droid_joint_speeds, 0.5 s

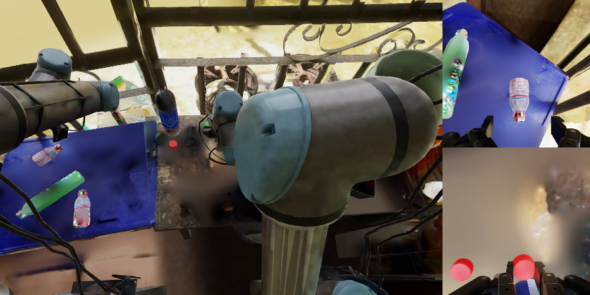R joints 100 -56 118 -164 -91 16, 541 -51 42, 20 2 -98, 10 99 4, 29. L joints 90 -60 106 -125 -62 44, 537 535 110, -17 46 -87, 74 64 20, 74. Camera 78 8 867, 46 -6 -89, -4 -100 5

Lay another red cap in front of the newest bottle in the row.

[0.00, 0.00, 0.00, 0.00, 0.00, 0.00, 1.00, 0.00, 0.00, 0.00, 0.00, 0.00, 0.00, 0.16]
